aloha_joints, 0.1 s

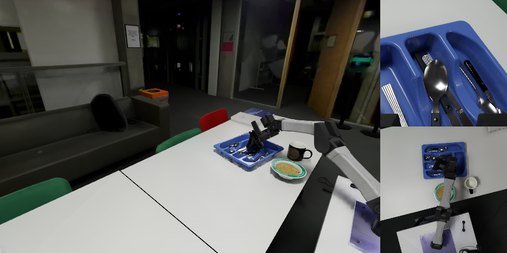R joints -25 153 137 -37 -41 -67, 603 -197 50, 69 40 -60, 68 -65 34, 22. Camera 184 795 620, 62 -68 -39, -74 -68 1
[-0.444, 2.665, 2.389, -0.653, -0.720, -1.161, 0.29]

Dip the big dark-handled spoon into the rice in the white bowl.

[-0.445, 2.730, 2.445, -0.665, -0.728, -1.169, 0.30]
